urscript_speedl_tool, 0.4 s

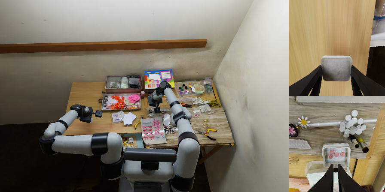R 93 1160 667, -1 100 1, -99 0 -14, 6. L -376 1130 535, 0 100 -1, -3 -1 -100, 41. Camera 1202, 1 84 55, 100 -1 0

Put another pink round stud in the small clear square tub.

speedl(in_tool([0.006, -0.002, 0.017, 0.01, 0.00, 0.00]), a=5) # right
rq_move(255) # right
speedl(in_tool([0.000, 0.000, 0.000, 0.00, 0.00, 0.00]), a=5) # left
rq_move(156) # left
